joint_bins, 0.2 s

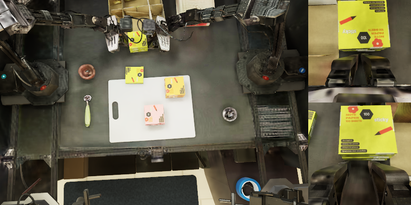R joints -27 24 22 61 20 -83, 161 9 16, -4 62 -79, 100 7 0, 31. L joints 34 9 41 -53 20 78, 170 114 17, 0 -52 -85, -100 -4 2, 4. Camera -312 13 1002, 20 -1 -98, -5 -100 0

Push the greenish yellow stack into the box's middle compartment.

128 129 126 140 126 116 140 125 129 128 135 125 120 14
